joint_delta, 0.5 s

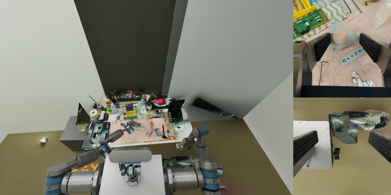R joints 118 -61 -85 -115 39 140 13, 288 -410 223, 2 1 -100, 0 -100 -1, 92. L joints -123 -113 130 -30 9 35 -25, 679 15 40, 52 -28 -81, -46 -89 1, 58. Camera -109 -45 1377, 67 -3 -74, -3 -100 2

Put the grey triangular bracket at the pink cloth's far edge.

L472498563571472448449511
